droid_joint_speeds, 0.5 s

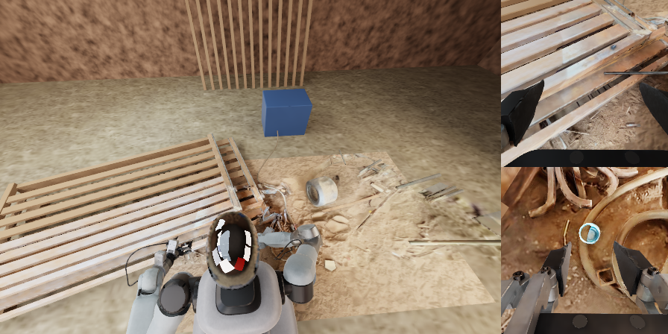R joints -14 62 -78 77 128 37 58, 405 -221 66, 37 -34 -86, -68 -74 0, 43. L joints 122 -65 -70 -136 -34 26 24, 302 327 436, 78 -23 -58, -28 -96 0, 92. Camera -100 -35 1562, 63 -4 -77, -7 -100 -1

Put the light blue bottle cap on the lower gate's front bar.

[-0.13, 0.03, 0.18, -0.10, -0.09, -0.05, 0.02, 0.53, 0.00, 0.00, 0.00, 0.00, 0.00, 0.00, 0.00, 0.00]
